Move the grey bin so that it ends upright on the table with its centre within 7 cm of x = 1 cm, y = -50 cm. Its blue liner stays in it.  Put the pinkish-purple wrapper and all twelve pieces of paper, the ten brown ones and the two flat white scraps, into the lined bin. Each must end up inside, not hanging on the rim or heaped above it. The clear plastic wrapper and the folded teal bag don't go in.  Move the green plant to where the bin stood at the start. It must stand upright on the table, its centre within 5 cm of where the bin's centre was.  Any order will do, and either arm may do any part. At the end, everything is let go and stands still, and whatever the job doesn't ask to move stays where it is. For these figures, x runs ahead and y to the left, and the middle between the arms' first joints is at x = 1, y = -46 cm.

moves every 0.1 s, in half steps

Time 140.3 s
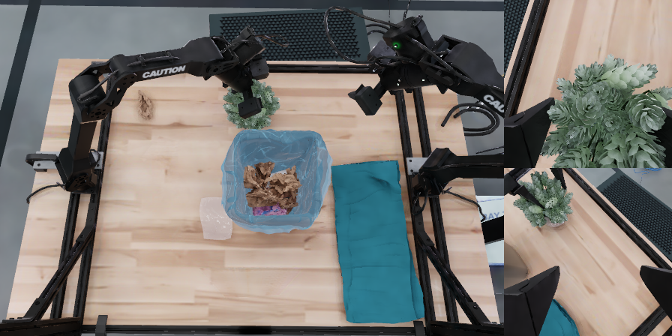C571 R559696367455582535562501578080 L500732380548587510521500402079

L446410489
L442402487
L442402487
L467440492
L489478497
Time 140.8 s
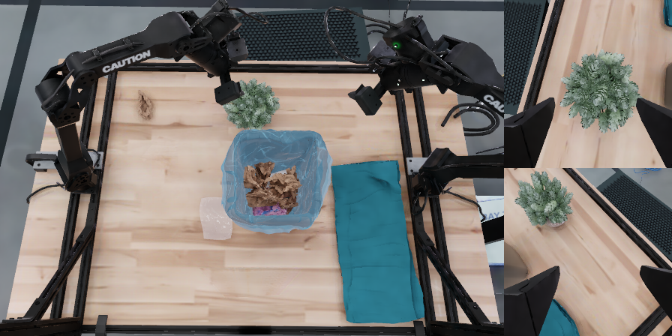C571 R559696367455582535562501578080 L488710377548587510521500402079

L500500500
hold
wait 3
L497502502498498501500
L484508508495488503500
L466514517489476505500
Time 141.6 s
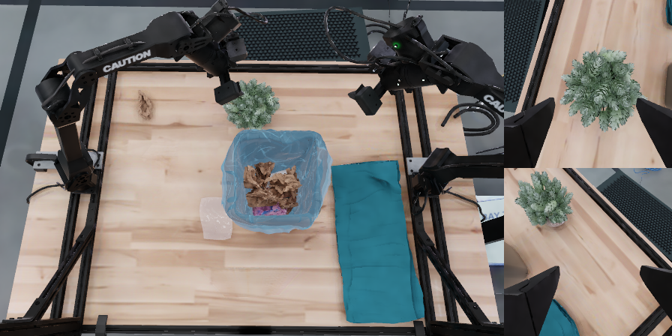C571 R559696367455582535562501578080 L486711378546588510525498403079

L447522524484462508500
L430524528480452510500
L414528528477444512500
L404532525475436513500
L398536522475430513500
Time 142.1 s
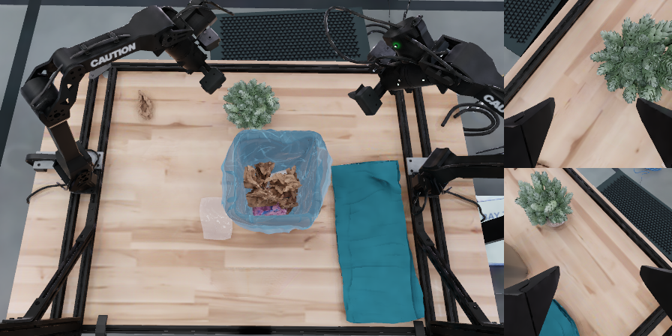C571 R559696367455582535562501578080 L469717384534593511561487422079

L390536517475426513500
L388536509475424513500
L387536500476422515500
L390534494478422514500
L395530488481426514500
